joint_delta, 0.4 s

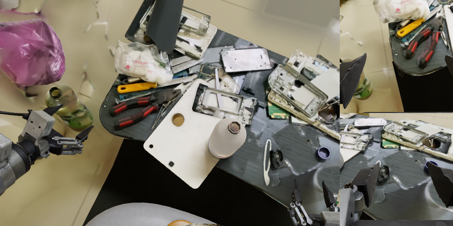R joints -121 67 43 135 20 -7 -8, 315 -232 416, 88 24 -40, 26 -96 0, 59. L joints 121 -66 -69 -135 -34 26 25, 297 325 426, 78 -24 -58, -26 -96 4, 92. Camera 125 37 1235, 29 10 -95, 31 -95 0

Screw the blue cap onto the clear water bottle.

R657227600352634317317497
